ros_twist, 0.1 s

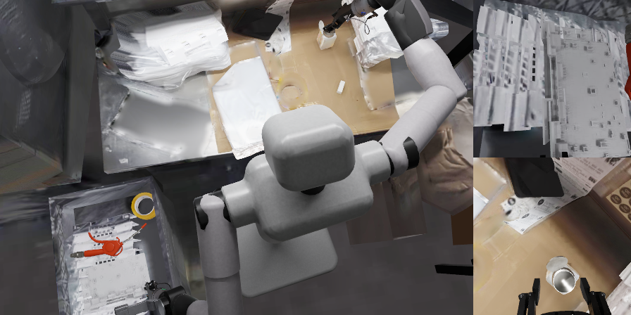R 530 -334 155, 32 26 -91, 63 -77 0, 53. L -132 541 -169, 19 43 -88, 98 -4 19, 21. Camera -113 200 1357, 23 -7 -97, -30 -95 0

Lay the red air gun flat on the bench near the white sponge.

right_twist: {linear: {x: 0.000, y: 0.000, z: 0.000}, angular: {x: 0.00, y: 0.00, z: 0.00}}
right_gripper: {position: 0.054}
left_twist: {linear: {x: -0.010, y: -0.035, z: 0.125}, angular: {x: 0.03, y: 0.03, z: -0.06}}
left_gripper: {position: 0.021}
